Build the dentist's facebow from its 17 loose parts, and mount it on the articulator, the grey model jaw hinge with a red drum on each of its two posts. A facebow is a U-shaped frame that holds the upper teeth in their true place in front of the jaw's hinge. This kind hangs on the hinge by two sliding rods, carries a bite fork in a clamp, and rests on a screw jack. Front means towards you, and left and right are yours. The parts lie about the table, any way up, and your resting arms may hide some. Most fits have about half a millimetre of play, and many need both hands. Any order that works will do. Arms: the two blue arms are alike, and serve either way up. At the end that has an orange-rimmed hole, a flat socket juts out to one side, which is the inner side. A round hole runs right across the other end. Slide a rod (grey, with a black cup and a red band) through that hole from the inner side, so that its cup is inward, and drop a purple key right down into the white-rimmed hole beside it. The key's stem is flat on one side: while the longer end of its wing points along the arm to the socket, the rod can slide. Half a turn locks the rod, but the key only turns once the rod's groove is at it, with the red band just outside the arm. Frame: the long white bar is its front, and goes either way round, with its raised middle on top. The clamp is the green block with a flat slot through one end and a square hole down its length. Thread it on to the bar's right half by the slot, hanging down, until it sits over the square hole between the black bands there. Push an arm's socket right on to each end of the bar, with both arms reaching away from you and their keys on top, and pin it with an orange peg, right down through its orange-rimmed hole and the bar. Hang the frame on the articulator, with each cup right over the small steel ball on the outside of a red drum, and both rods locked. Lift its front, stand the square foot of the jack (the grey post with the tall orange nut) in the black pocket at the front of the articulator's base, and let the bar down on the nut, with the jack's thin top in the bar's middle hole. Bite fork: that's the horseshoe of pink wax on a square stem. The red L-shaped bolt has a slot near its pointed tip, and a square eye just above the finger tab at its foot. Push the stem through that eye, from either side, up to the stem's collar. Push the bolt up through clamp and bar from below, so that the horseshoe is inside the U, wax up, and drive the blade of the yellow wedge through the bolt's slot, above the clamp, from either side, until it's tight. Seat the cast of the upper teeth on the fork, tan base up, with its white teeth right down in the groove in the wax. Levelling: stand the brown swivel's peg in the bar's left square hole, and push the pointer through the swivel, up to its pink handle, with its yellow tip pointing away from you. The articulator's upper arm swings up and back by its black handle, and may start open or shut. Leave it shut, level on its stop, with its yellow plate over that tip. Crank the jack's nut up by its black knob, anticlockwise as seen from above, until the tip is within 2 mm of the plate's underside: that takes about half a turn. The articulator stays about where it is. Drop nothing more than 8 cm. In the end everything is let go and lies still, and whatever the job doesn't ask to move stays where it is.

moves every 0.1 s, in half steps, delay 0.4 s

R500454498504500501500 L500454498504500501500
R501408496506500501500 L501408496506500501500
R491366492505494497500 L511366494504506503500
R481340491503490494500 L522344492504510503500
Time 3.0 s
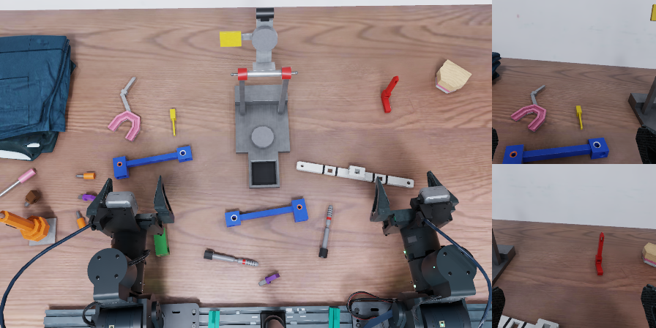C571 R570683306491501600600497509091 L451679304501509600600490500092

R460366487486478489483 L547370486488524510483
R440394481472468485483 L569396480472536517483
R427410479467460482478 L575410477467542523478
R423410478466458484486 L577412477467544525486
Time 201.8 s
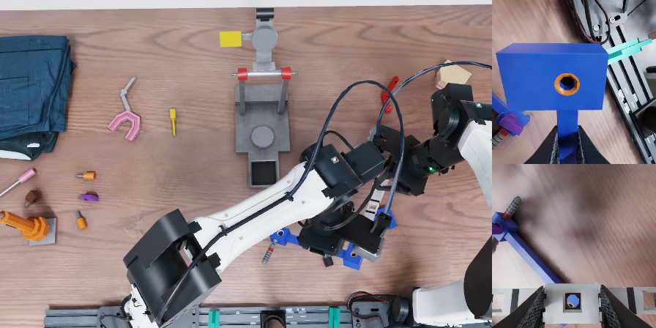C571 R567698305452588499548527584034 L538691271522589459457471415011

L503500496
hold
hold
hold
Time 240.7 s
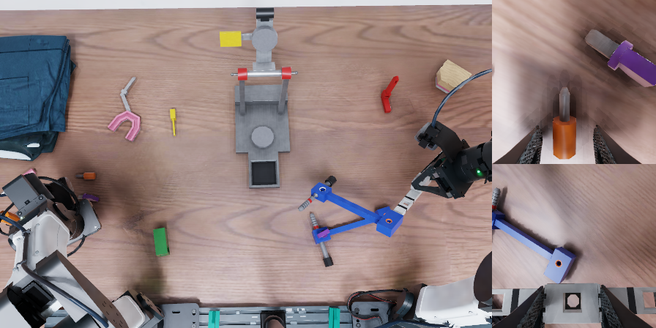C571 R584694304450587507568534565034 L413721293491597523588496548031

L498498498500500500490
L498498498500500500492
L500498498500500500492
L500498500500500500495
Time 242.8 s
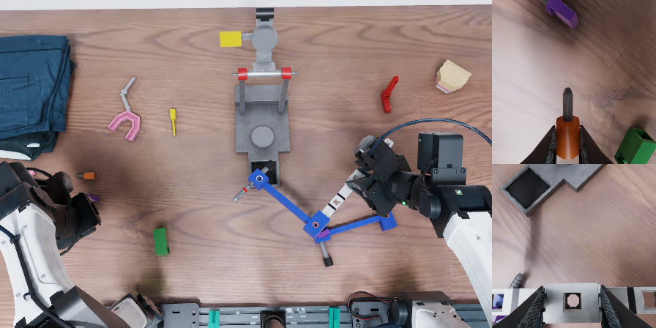C571 R546696306443567547569508572034 L429701290521596516581474553014

R430558504509546506490 L648448514449464422500
R433560508515548505490 L647456506438462426500
R440544516517546505490 L635466508436462436500
R449528525519546506490 L623472506435464442500
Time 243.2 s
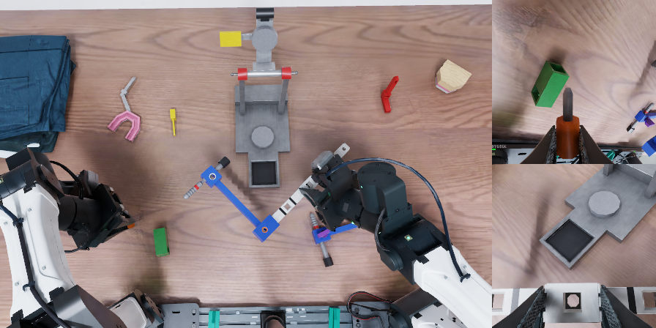C571 R524697303437552558571508570034 L452691288556582505560455567014

R470520529517542505490 L599484504441470453500
R474500532517536509490 L587492499447476458500
R497498528511530506490 L554496506464480473500
R512504523504524501490 L531496506475486481500
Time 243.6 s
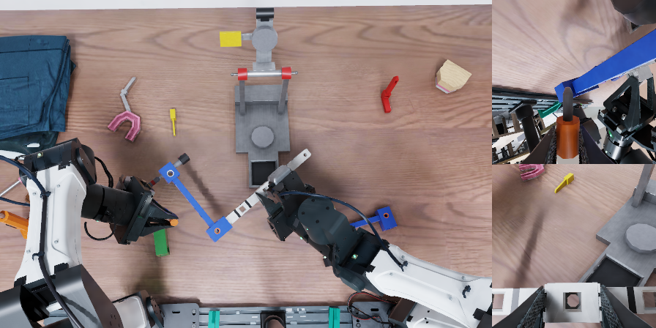C571 R506703302441541569577503564034 L470687289578563495537461584014

R517496517504518501490 L513494504488490490500
R513484517506514503490 L504498503497494495500
R510486514506512503490 L504500503497496495500
R508486512503510505490 L504500501
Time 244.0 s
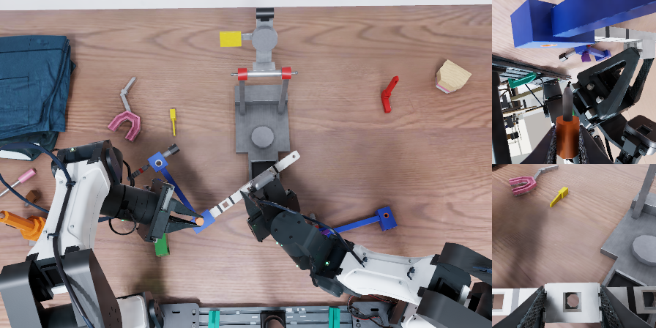C571 R501702305446533577582501557034 L480686288586550492525473593014

R508486512503510505490 L506498501
R508486512503510505490 L506498501
R508488512503510505490 L506498501
R508488512504510503490 L506500501
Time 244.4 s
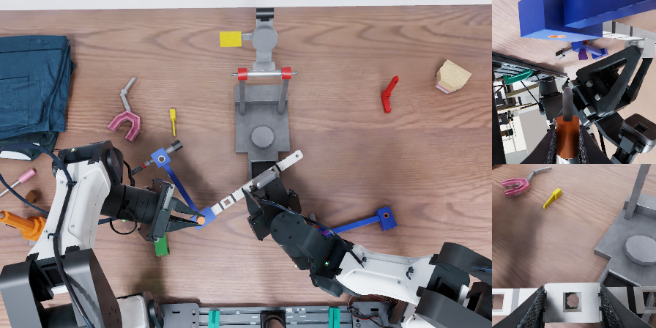C571 R501702305448533579583500555034 L480686288586550492524473593014

R508488512504510503490 L506498501
R508488512504510503490 L506498501
R508488512503510505490 L506498501
R508488512503510505490 L506498501
R508488512504510503490 L506498501
R508488512504510503490 L506498501
R508488512503510505490 L506498501
R508488512503510505490 L504498501
R508488512504510503490
R508488512504510503490 L503512505493494495500
R508488512503510505490 L505524505487490492500
R508488512503510505490 L506530503486488489500
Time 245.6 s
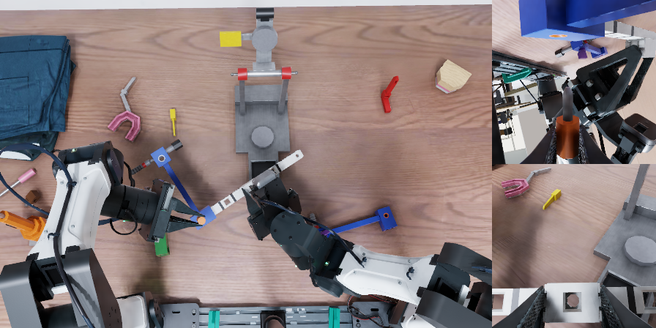C571 R501702305448533579583500555034 L480686288587549492523473593014

R508488512504510503490 L504532501488488490500
R508488512504510503490 L501526504491490492500
R508488512503510505490 L499520506493494495500
R508488510503510505490 L497514508494498497500
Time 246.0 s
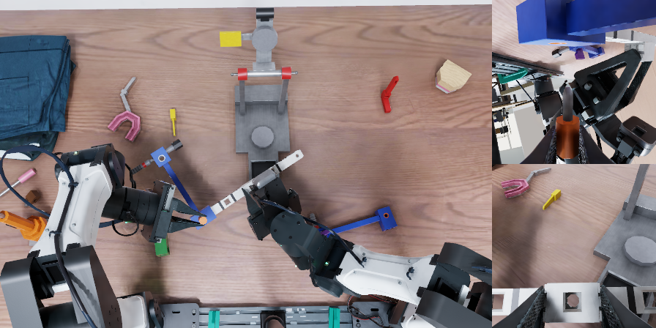C571 R501702305448533579583500555034 L481689288588546494520474595014

R508488510504510503490 L497512506498498498500
R508488510504510503490 L497508506
R508488512503510505490 L497506504
R508490512503510505490 L496504501500500502500
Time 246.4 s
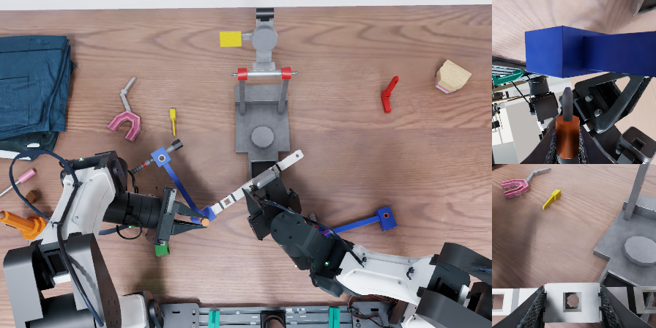C571 R501702305448533579583500555034 L481692289590544495517476596014

R508490512504510503490 L494504499503502505500
R508490512504510503490 L494504499
R508490512504510503490 L494504499
R508490512504510503490 L494504499
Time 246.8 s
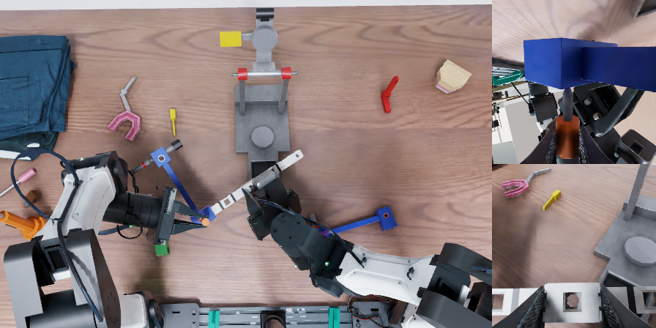C571 R501702305448532579583500555034 L481693289590544496517476596014

R508490512503510505490 L494504499
R508490512504510503490 L494504499
R508490512504508503490 L496502499
R508490512504508503490
R508490512503510505490
R508490512503510505490
R508490512503510505490
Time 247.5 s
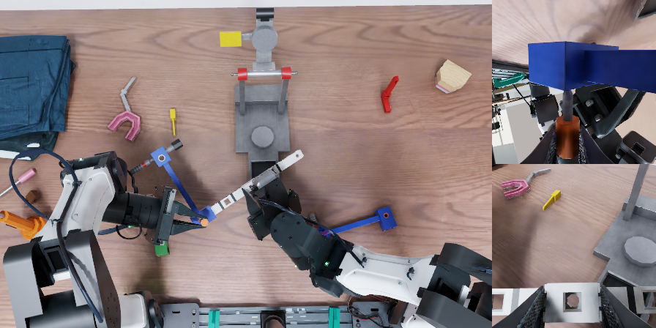C571 R501702305448532579583500555034 L480693289589545495517475595014

R508490512504508503490
R508490512504510503490
R508490512504508503490
R508490512504510503490 L497498508
R508490512504510503490 L494496513498500498500
R508490512501510504490 L494496513
R508490512504508503490 L496496513
R508490512504508503490 L498498512
R508492510504508503490 L498498510
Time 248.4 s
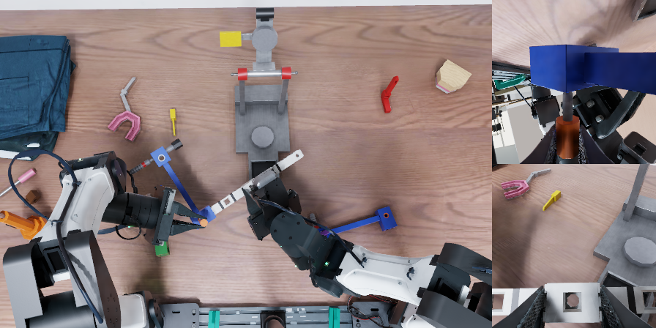C571 R501702305448532579583500555034 L480693289589545496518474595014

R508490510501510504490 L499498508
R508490512501510504490 L499498508
R508490512504508503490 L499500504
R508490512503508505490 L500502498498500500500
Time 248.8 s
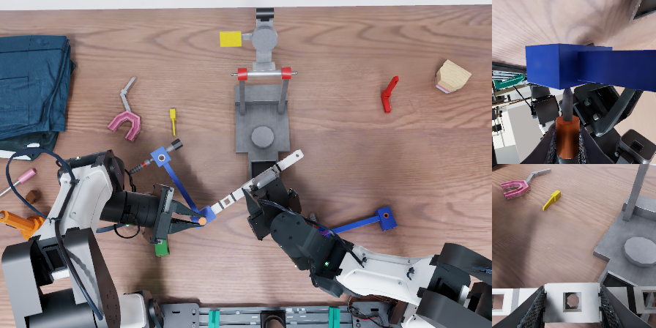C571 R501702305448532579583500555034 L480693289589545496518473595014

R508490512504508503490
R508492510502508502490
R508492510502510502490
R508492510501510504490
R508490512503508505490
R508490512503508505490
R508490512504508503490
R508492510502508502490
R508492510502508502490
R508492512502510502490
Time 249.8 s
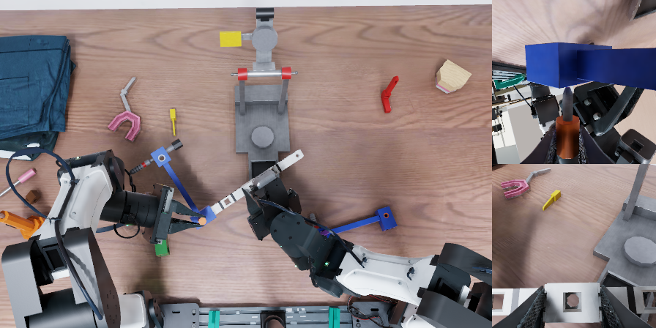C571 R501701305448532579583500555034 L480693289589545496518473595014

R508492512502510502490
R508490512503508505490
R508490512503508505490
R508492510504508503490
R508494510502508502490
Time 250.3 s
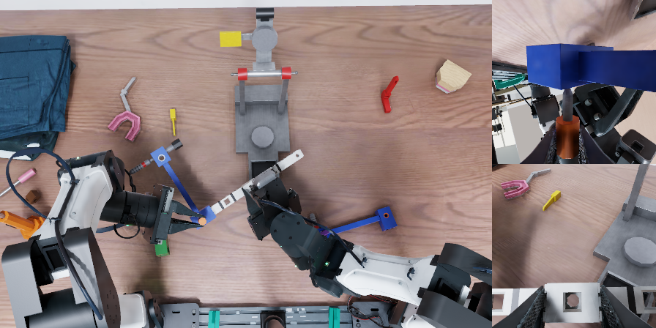C571 R501702305448532579583500555034 L480693289589545496518474595014

R508494510502510502490
R508492510502510502490 L500508500496500499500
R508492510502508502490 L498514502492500499500
R508492510504508503490 L497516504494500499500
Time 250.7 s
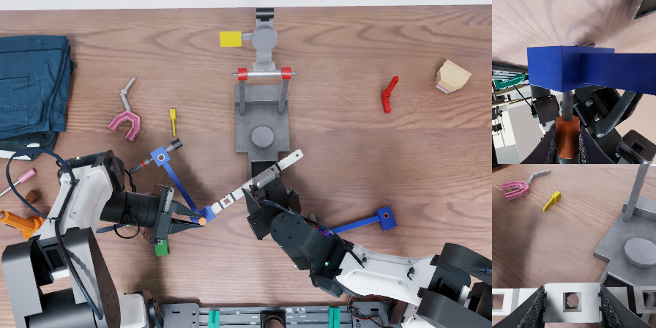C571 R501701305448532579583500555034 L480693289589545496518474595014

R508492512503508505490 L497516506
R508490512501510504490 L495516507
R508490512501510506490 L495518507
R508490512501510506490 L495514503
R508490512501510506490 L498508502
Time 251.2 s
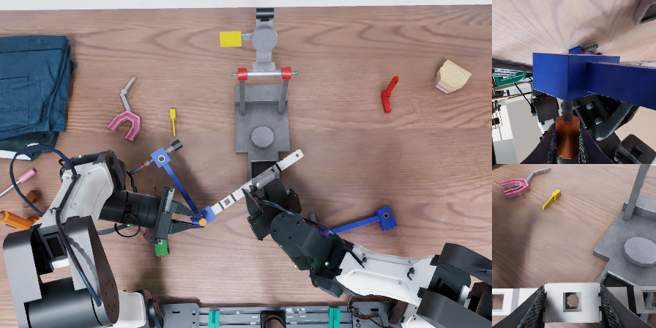C571 R501702305448532579583499556034 L480695289590544494517478596014

R508490512501510506490 L498502502506502501500
R508490512501510506490 L497498504508502503500
R508490512501510506490 L497498504508502503500
R508490512503510507490 L497498504508500503500
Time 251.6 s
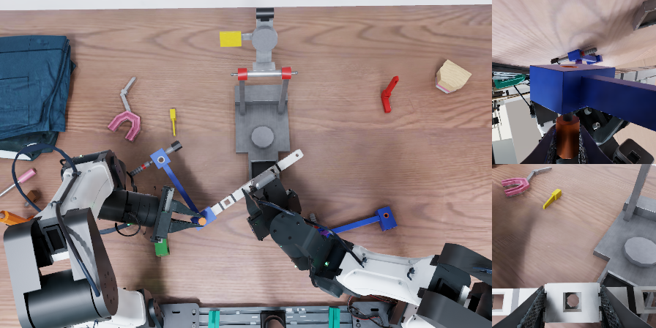C571 R501702305448533579583499556034 L479696290590543494517478596014

R508490512501510506490 L497498504508500503500
R508490512501510504490 L498498502508502503500
R508492510501510504490 L500498502506502503500
R508490512503510505490 L500498502506502503500
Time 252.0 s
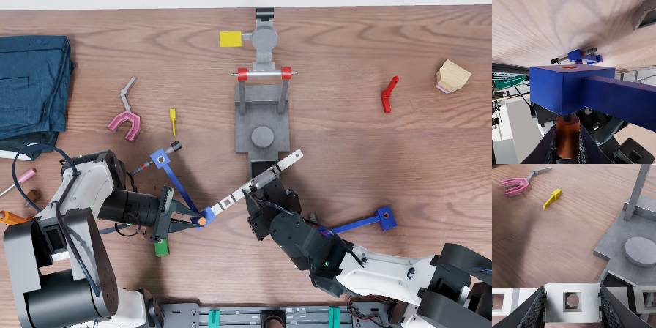C571 R501702305448533579583499556034 L479696290590543494517477596014

R508490512503510505490 L500498502506502503500
R508492512501510504490 L500498502506502503500
R508492510501508504490 L500498502506502503500
R508492512501508504490 L500498502506502503500
R508492512503508505490
R506492509504508503490
R506492509502508502490
R508494510502508502490
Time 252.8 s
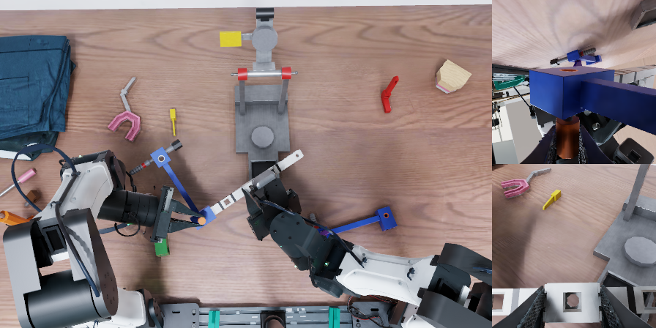C571 R501702305448532579584500555034 L479696290590544495517476596014

R506494509502508502490
R506494509502508502490
R508494510502508502490
R508494510502508502490
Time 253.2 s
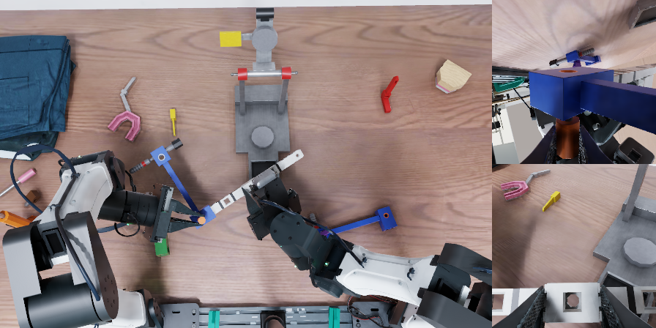C571 R501701305448532579584500555034 L479696290590544496517475595014

R508494510502508502490 L504502513502506502500
R508494510502508502490 L508504526504514503500
R508494510502506502490 L503508529502510502500
R505496505 L495514526498502498500
L497516508496498497500
L499518496494500497500
L503506496497498495500
L508496501501496492500
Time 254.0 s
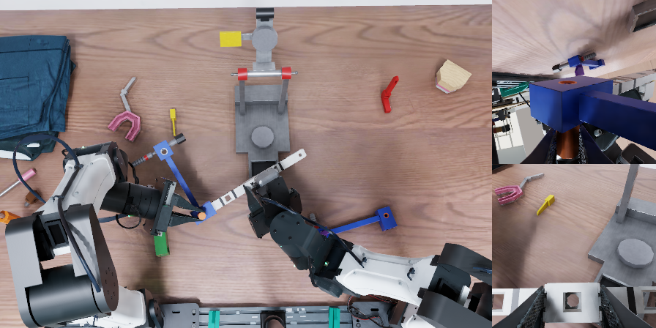C571 R502700306451531581586501552034 L479697293588547491523475594014

L508496501501496492500
L506496501499496492500
L504498499499498494500
L502502498501498496500
L502502498
L502502498
L502502498
L502502498
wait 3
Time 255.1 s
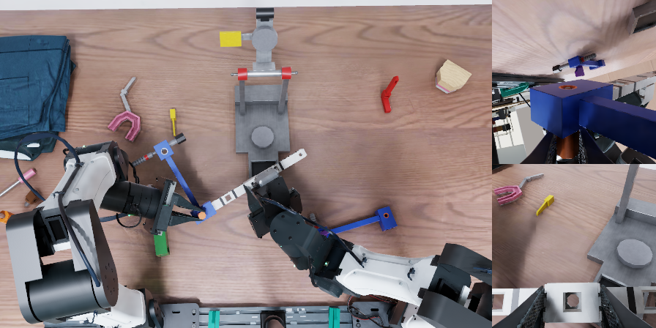C571 R502701306451531581585500552034 L479697293588547491523474594014

hold
hold
L502500500498500500514
L502500500498500500512
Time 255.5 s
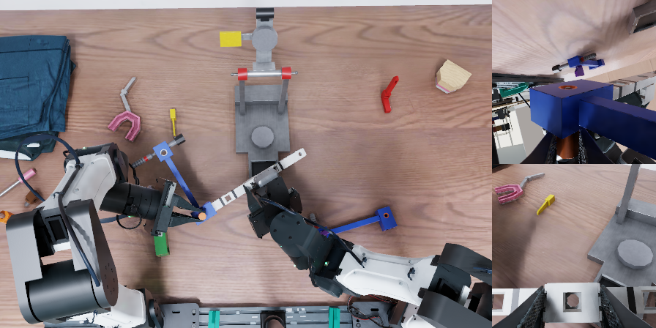C571 R502701306450531581585500552034 L479697293588546492522474594014

L502500500498500500507
hold
hold
hold
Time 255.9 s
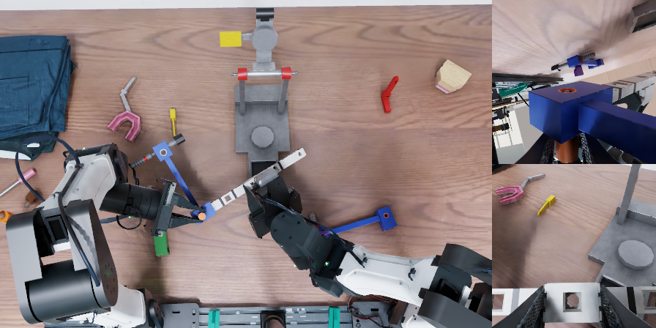C571 R502700306450531581585501553034 L479697293589545493521473594025

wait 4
R533500500499506496490 L505476497500502502500
R565498501497508491490 L512452492
R587482503497510493490 L510434490505506507500
R592474506499512492490 L508428491510508510500
R594474509500514490490 L499440484521518518505
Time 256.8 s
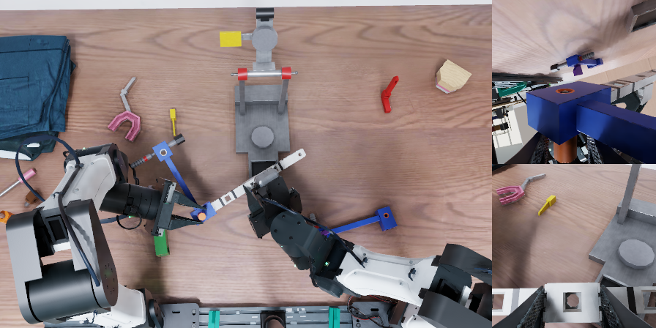C571 R503700306450531581585501552034 L479697293589545492521474594025

R594478511498512489490 L492452476530528526505
R594466519502514490490 L478478474540542540507
R591452526505514493490 L466500476550552550505
R592458529504516491490 L453528469547558555507
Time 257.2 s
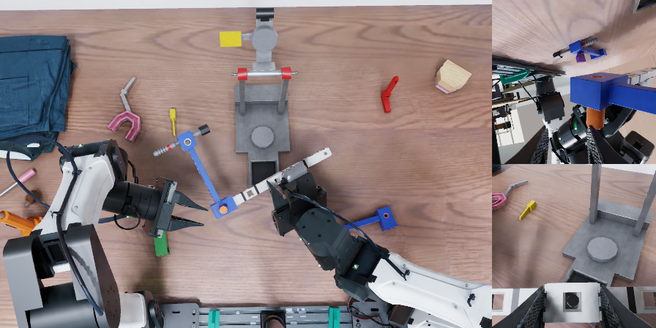C571 R517693307456530584589504545034 L481688290587548490525474593027

R594470531502516488490 L443546465542562558505
R595474537500518488490 L433554478544564563507
R592470541502518488490 L428558485543564565505
R591478547500520488490 L419560496543562567500
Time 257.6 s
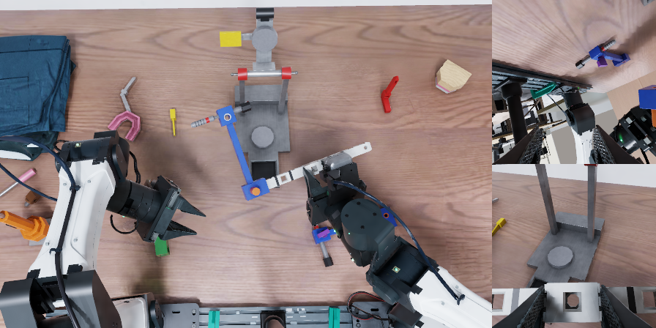C571 R534685311467529590594506533034 L478686285572567483550466579036

R590484551500522488490 L414562503541560568500
R589500557498524487490 L417564507535554565500
R588510563496526487490 L421564510529550562500
R582526566494532489490 L436560505519538550500
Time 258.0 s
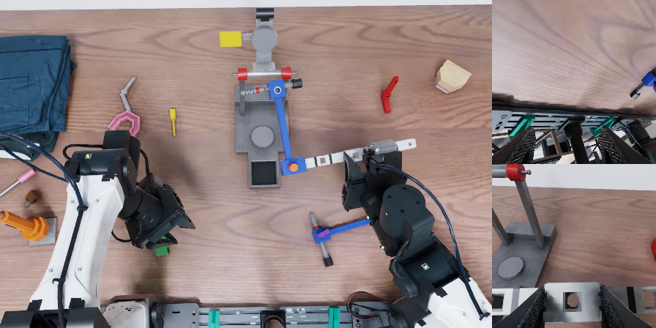C571 R553682317483529594599506516034 L470695283543589485580470551042

R577538569493538493490 L449556501509530538500
R551554566493534493490 L466534498504520525500
R532564559491532492490 L478514496501514516500
R510572548491528492490 L489504496500510510500
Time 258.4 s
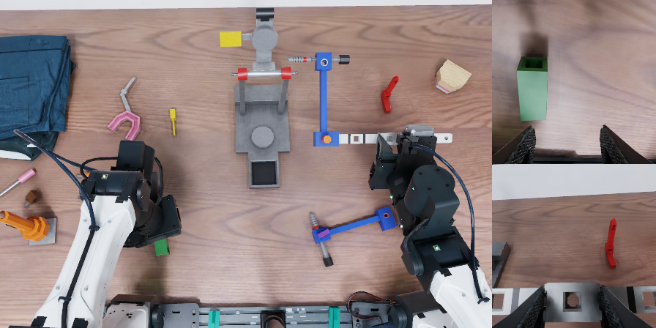C571 R568683326501528596600506498034 L460707285514599496596488526042

R496576544491526492490 L492502497499508506500
R484566534494520491490 L496500499499506506500
R483558525494516491490 L496500499499506504500
R493536515494512491490 L496500499499506504500
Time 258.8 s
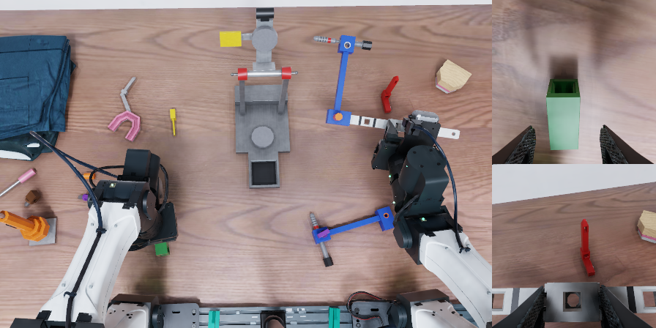C571 R573692336515529594598506482034 L457711285505600497598496520042

R500520510494508491490 L496500499499506504500
R500502510498504489490 L494498501501504504500
R492494511498498489490 L489494502503500505500
R492494511498496489490 L489494502
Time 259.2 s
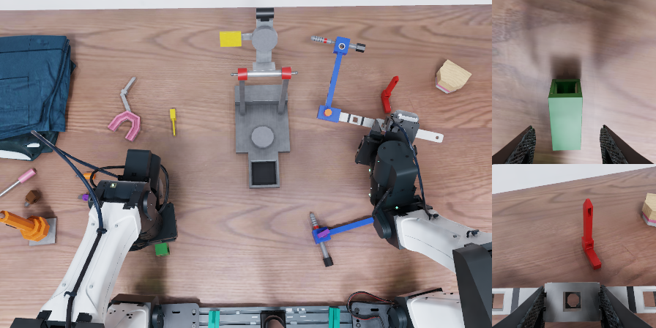C571 R570701339521531593597505476034 L457711285505600497598496520042

R492496511498496489490 L491494503
R492496509498496489490 L493494503
R492496509498496489490 L493494503
R492496509498496489490 L494494501
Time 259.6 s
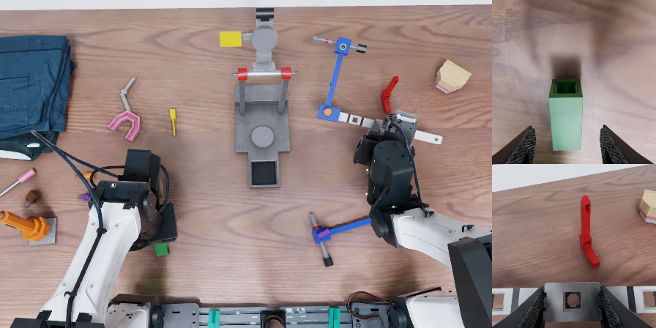C571 R570701339523530593597505475034 L457711285504600497598497520042

R492496509498496489490 L494494501
R492498509498496489490 L496496501
R494498509497498491490 L496496501
R497502506497500493490 L496496501
R499506504495500493490 L496496501
R500508502495500495490 L496496501
R502506502497500495490 L496496501
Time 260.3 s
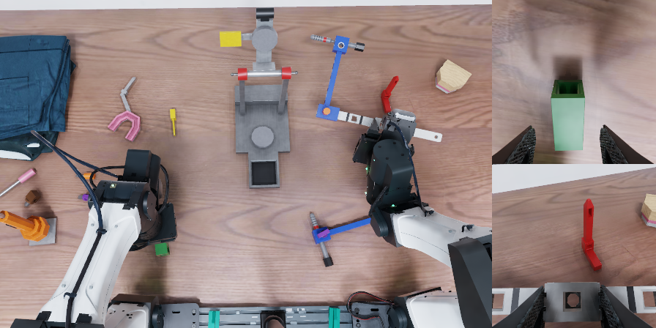C571 R569700340522529593597504476034 L456711285504600497598497520042

R500506502 L496496501
R500506502
R500506502
R502506502497500495490
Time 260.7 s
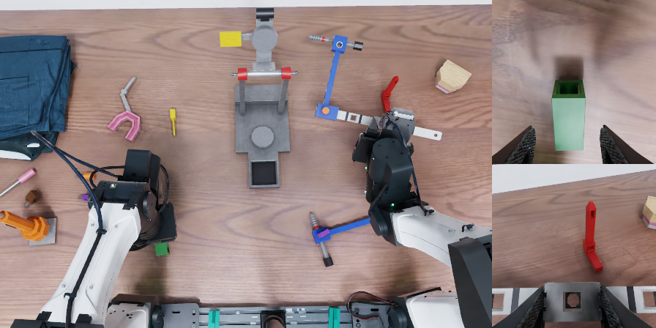C571 R569700340522530593597503476034 L456711285503600498598497520042

R500506502
R500506502
R502506502 L500516500498498500500
R500506502 L502532500496494499500
R500506502 L505546497494494499500
R500506502 L508552489492496501500
R500506502 L508544489492496501500
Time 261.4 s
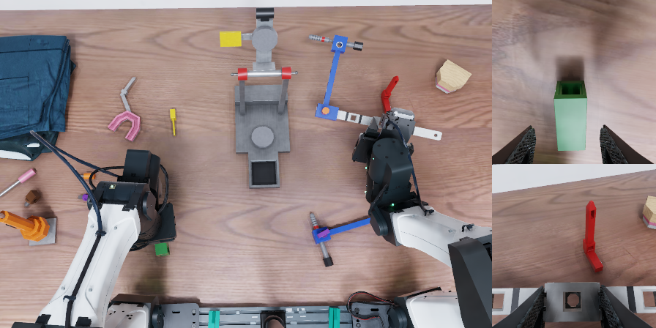C571 R569700340522530593597503476034 L456711286503600499598498519042

R502506502 L506534489494496499500
R500506502 L506528491494498499500
R502506502 L506524491494498499500
R502506502 L506520491494498499500
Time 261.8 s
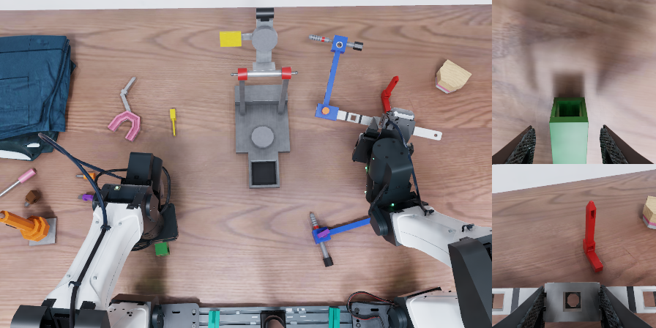C571 R569700340522530593597503477034 L456717286503600499598498520042

R500506500 L506516491494498499500
R502508500 L506512491494498499500
R502508500 L505512493
R502508500 L503508494496498499500
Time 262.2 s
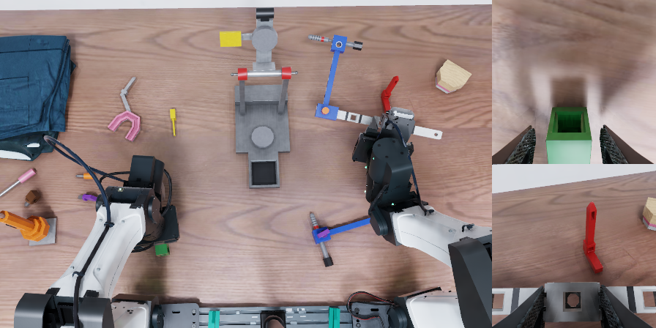C571 R569699341522529593597502477034 L456719286503600499598498520042

R502508500 L500504498500498500500
R502508500 L500504498
R502508500 L500504498
R502508500 L500504498
R502508500 L500504498
R502508498 L502504498
R502506498 L502504498
R500502500 L502504498
L502504498
L502504498
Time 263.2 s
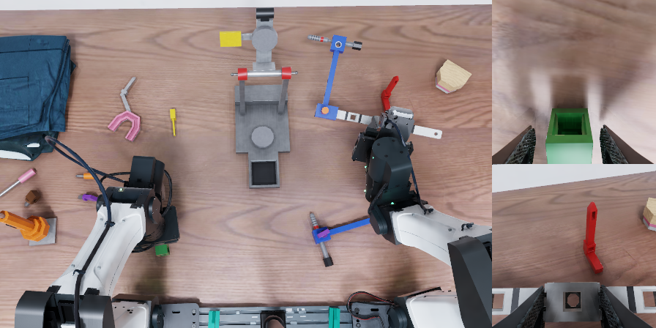C571 R569700341522530593597502477034 L456720286502600499598498520042

L501504496
L500504498
hold
hold
L500500498498498500492
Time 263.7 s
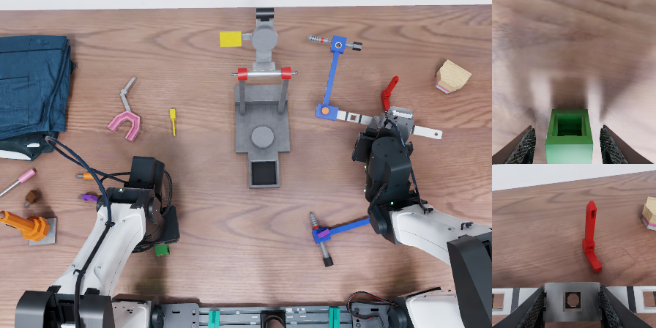C571 R569700341522530593597501477034 L456720286502600499598498520042

L500500498498498500492
L500500500498498500484
L500500500498498500484
L500500500498498500484
